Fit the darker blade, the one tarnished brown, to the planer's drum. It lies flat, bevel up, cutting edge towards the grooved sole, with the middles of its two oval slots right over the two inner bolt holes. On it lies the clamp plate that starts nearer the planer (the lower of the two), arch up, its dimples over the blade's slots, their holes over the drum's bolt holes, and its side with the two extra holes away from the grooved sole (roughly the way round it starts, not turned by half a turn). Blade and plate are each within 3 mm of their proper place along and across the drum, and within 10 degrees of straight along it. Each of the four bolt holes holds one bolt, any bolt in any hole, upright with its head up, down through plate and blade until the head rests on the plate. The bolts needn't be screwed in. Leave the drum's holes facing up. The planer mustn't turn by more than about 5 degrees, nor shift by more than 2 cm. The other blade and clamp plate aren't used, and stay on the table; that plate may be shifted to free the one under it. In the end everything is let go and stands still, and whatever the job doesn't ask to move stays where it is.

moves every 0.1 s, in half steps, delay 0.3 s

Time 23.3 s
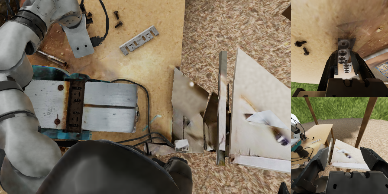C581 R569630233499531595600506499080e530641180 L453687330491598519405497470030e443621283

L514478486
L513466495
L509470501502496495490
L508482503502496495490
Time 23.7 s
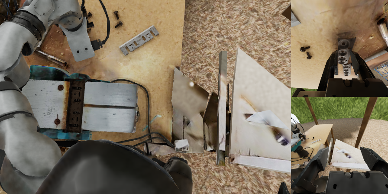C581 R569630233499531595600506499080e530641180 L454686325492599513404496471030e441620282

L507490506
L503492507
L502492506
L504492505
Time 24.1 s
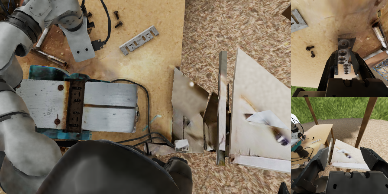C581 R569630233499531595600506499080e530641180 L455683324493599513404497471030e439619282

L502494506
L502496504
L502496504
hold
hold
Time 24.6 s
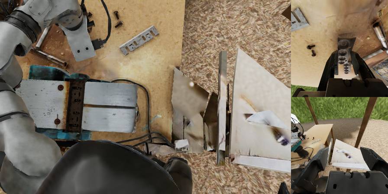C581 R569630233499531595600506499080e530641180 L455683325494599513405498470030e439619282

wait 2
L501484493497504499490
L504466488497506497490
L509440475496512495490
L517424463495516493490
L522404443494520492490
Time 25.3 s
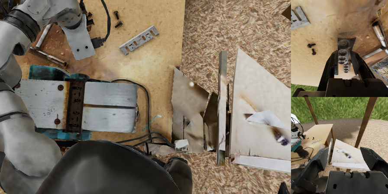C581 R569630233499531595600506499080e530641180 L454681325494599513405498469030e438618281

L526392428492524490490
L528396402487526490490
L529408382482528492490
L525430362476526495490
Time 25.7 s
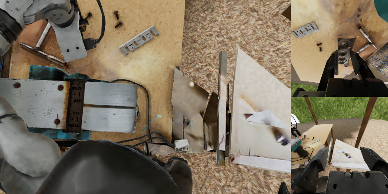C581 R569630233499531595600506499080e530641180 L455666319497599511403499477030e431610278

L522446354473526498490
L516460363474524500490
L512470374475522502490
L509478397479518502490
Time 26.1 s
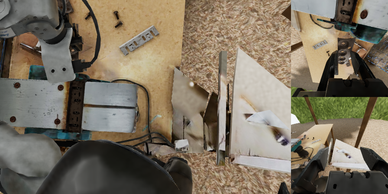C581 R569630233499531595600506499080e530641180 L458651300501600503400501491030e424599270

L506482411482514503490
L503496436486510502490
L500510454488506503490
L498512475492504501490
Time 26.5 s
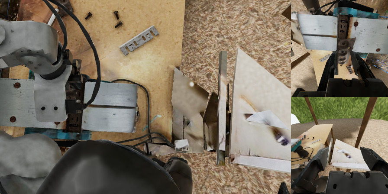C581 R569630233499531595600506499080e530641180 L461645281499600491400499503030e422592263

L498510486492500501490
L497508493
L498508494
L496508495
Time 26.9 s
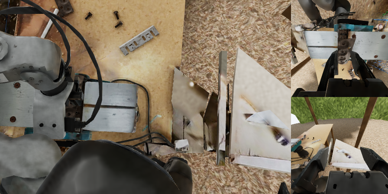C581 R569630233499531595600506499080e530641180 L461645274498599487400499507030e421590262

L496506495
L497504497
hold
hold
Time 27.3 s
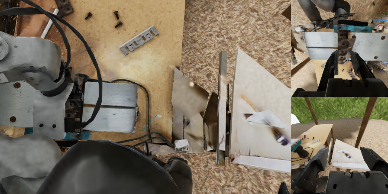C581 R569630233499531595600506499080e530641180 L461645274498599486400499507030e421590262

hold
hold
L500504500
L502506499
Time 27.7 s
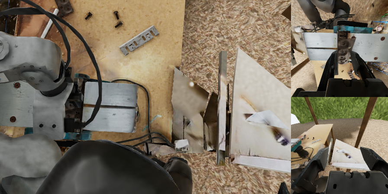C581 R569630233499531595600506499080e530641180 L461645273498599484400499506030e421590262

L502508499
L501508497501500502490
L499508498
L499508498
L500508500
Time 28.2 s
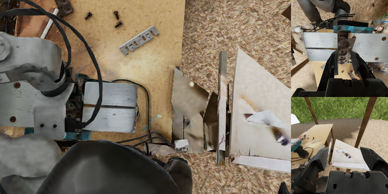C581 R569630233499531595600506499080e530641180 L461646274498599485400499506030e421590262

L501508497
L501508497
L501508497
L501508497
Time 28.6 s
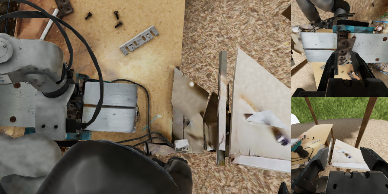C581 R569630233499531595600506499080e530641180 L461648273497599485400498507030e421591262

L500508496
L500510494
L500510494
L500510494
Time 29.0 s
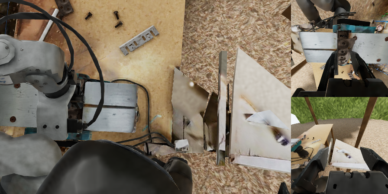C581 R569630233499531595600506499080e530641180 L461649274497599485400498506030e421591263

L498510494
L498510494
L498510494
L498510494
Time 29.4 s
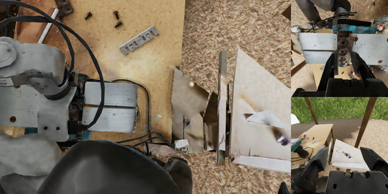C581 R569630233499531595600506499080e530641180 L461650273498599485400499507030e421591263

L498512494
L498512494
L498510494
L498510496
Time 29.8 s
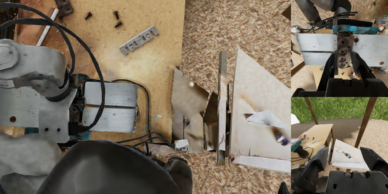C581 R569630233499531595600506499080e530641180 L461651273498599485400499507030e421591263

L498510496
L498510494
L498510496
L498510496
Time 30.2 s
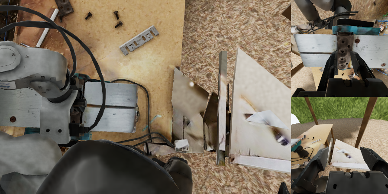C581 R569630233499531595600506499080e530641180 L461653272498599485400499507030e422592263

L498510494
L498508496
L498506496
L498506496
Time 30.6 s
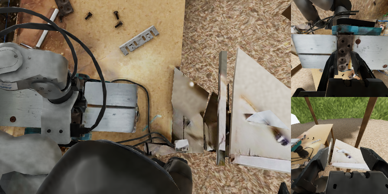C581 R569630233499531595600506499080e530641180 L461654272498599485400499507031e422592264

L498506496
L498504496
L498502496
L498502496
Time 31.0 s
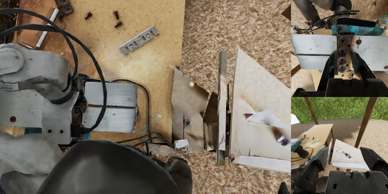C581 R569630233499531595600506499080e530641180 L461655272498599485400498506031e422593264

L498502496
L498502496
L498500496
hold
hold
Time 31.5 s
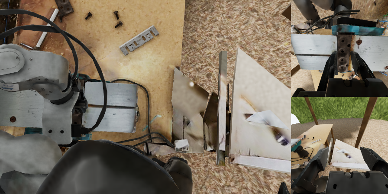C581 R569630233499531595600506499080e530641180 L461655272498599486400498506031e422593264

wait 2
L500498500
L500496500
L499496498500502500490
L499496498500504500490
L502498499
hold
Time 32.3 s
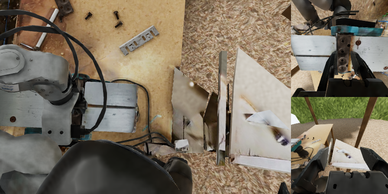C581 R569630233499531595600506499080e530641180 L461655272497599485400498507030e422593264

L503500503
L503500503
L503500503
L503500503
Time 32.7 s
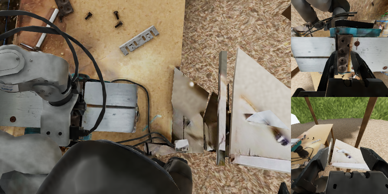C581 R569630233499531595600506499080e530641180 L460655271496599485400497508030e422593264

L503500503
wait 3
L502502504
L502502504
hold
hold
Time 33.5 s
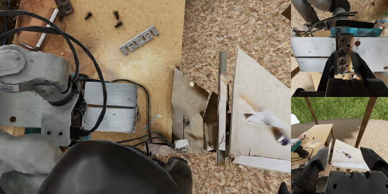C581 R569630233499531595600506499080e530641180 L461655271496599485400497508030e422593264

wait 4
L498502501500500500514
L498502501500500500508
L500502500500500500506
hold
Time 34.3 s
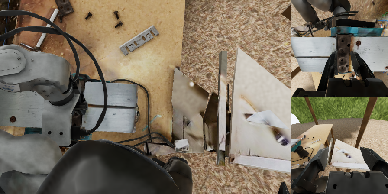C581 R569630233499531595600506499080e530641180 L461655271496599485400498509031e422593265

hold
hold
L497482499
L500466500
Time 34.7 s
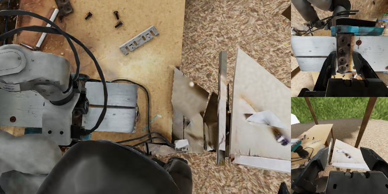C581 R569630233499531595600506499080e530641180 L461656272497599485400498509038e422593265

L505460513498486496500
L513468527497474493500
L515478552498454490500
L520484570499442487500
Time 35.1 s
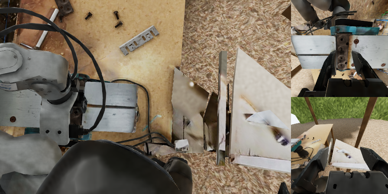C581 R569630233499531595600506499080e530641180 L461653272496599486400497508038e422592264

L522486588498428484500
L520486600497420482500
L515494609496414480493
L511502610495414478493
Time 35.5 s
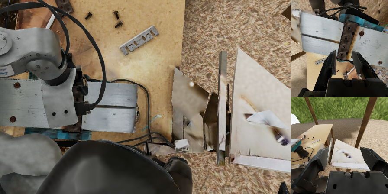C581 R569630233499531595600506499080e530641180 L462650280504599484402501481038e422592264

L506516608493414479492
L503526605493414479500
L498538605492414480494
L495544602492412480500
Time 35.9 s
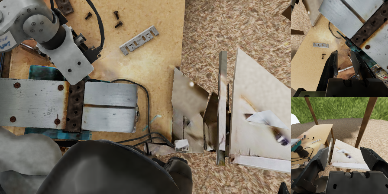C581 R569630233499531595600506499080e530641180 L463651295521597487423509437031e423596267

L492548601494412481495
L489550598494412481500
L489552593494414481500
L487552592494412481500
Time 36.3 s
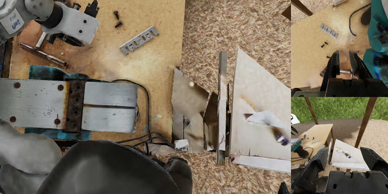C581 R569630233499531595600506499080e530641180 L463661309536593496464510407024e425603273

L486548586495414483500
L485544582496414484500
L486536571496424486500
L486528560496432486500
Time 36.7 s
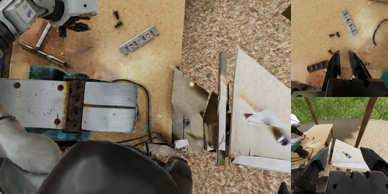C581 R569630233499531595600506499080e530641180 L463673321542590511514505401022e430612277

L490522548498446490500
L495520539499458492500
L498520527501476493500
L501520519504488494500
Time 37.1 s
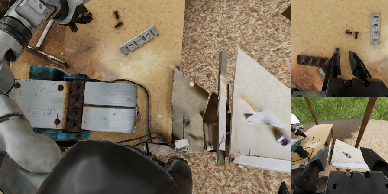C581 R569630233499531595600506499080e530641180 L462683329539589525555499416022e436620279

L504506516507496495500
L504496514
L503488512
L505488511
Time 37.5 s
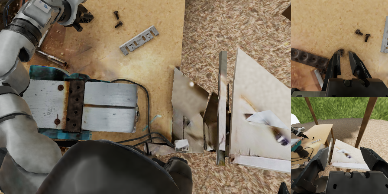C581 R569630233499531595600506499080e530641180 L462689331537588529566496425022e440624280

L506486510
L506488510
L506488510
L501490508
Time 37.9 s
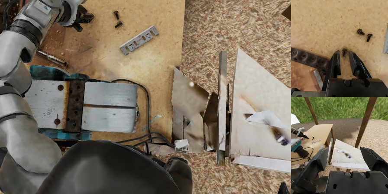C581 R569630233499531595600506499080e530641180 L462689332537588530567497426022e440624280

L502494504
hold
hold
hold
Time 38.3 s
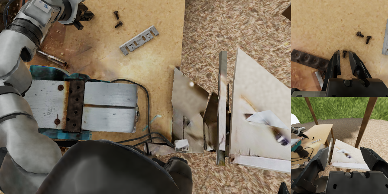C581 R569630233499531595600506499080e530641180 L463688333538587531567497426022e441624281

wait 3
L499504498499506503500
L501506497499512503500
L503508497501516502500
L507508497501518502500
